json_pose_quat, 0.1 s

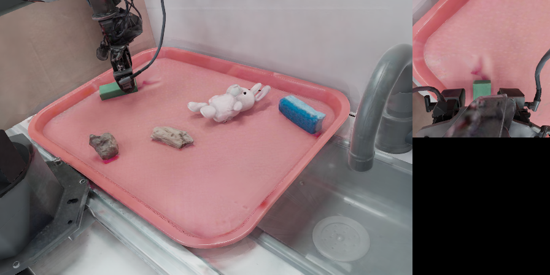R 257 136 39, 1 0 -100, -57 -82 -1, 45. Camera -14 -363 310, 50 61 -62, 67 -72 -16
{"arm": {"position": [0.257, 0.136, 0.039], "rotation": [0.002, -0.955, 0.296, -0.005], "gripper": 0.045}}

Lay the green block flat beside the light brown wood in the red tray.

{"arm": {"position": [0.256, 0.135, 0.031], "rotation": [0.002, -0.954, 0.299, -0.003]}}
